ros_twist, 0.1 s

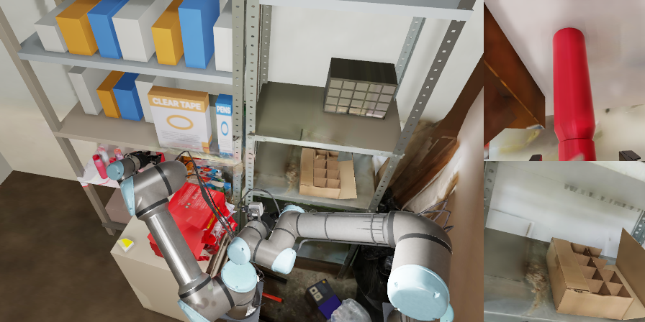R 266 216 240, 87 -30 -40, -16 -93 34, 76. L 623 855 41, 85 -18 -50, 20 98 0, 59. Camera -478 212 1297, 67 12 -74, 17 -98 0

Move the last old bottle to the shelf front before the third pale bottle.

right_twist: {linear: {x: 0.000, y: 0.000, z: 0.000}, angular: {x: 0.00, y: 0.00, z: 0.00}}
right_gripper: {position: 0.076}
left_twist: {linear: {x: 0.000, y: 0.000, z: 0.000}, angular: {x: 0.00, y: 0.00, z: 0.00}}
left_gripper: {position: 0.060}
